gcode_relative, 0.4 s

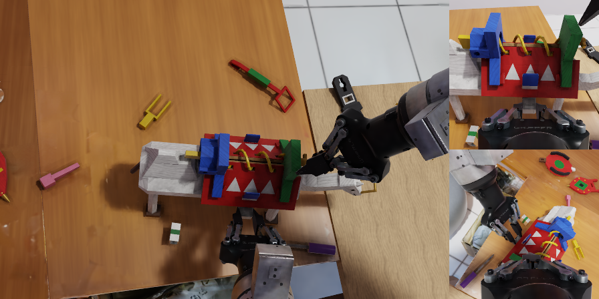R 493 4 235, -3 49 -87, 82 51 26, 0. L 470 58 101, 71 -7 -70, -9 -100 1, 22. Camera 294 213 872, 34 -16 -93, -6 -99 14

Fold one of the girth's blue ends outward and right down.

T1 G91 G1 X-1.5 Y39.1 Z-42.0 A-16.8 B-5.9 C16.5 S0.0
T2 G91 G1 X0.0 Y0.0 Z0.0 A0.0 B0.0 C0.0 S0.0
